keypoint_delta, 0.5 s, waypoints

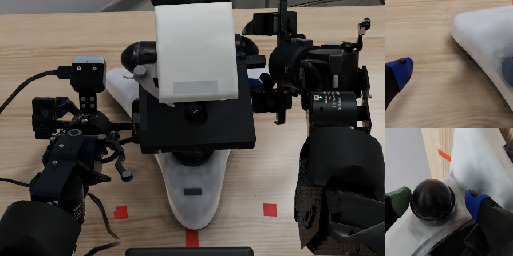R 82 692 547, -40 65 64, 2 71 -71, 63. L -136 755 506, 2 60 80, 100 1 -3, 99. Camera 818, 0 85 52, 100 0 0

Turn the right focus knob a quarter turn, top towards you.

R500488513502544463502493494 L503509494507508491498509494
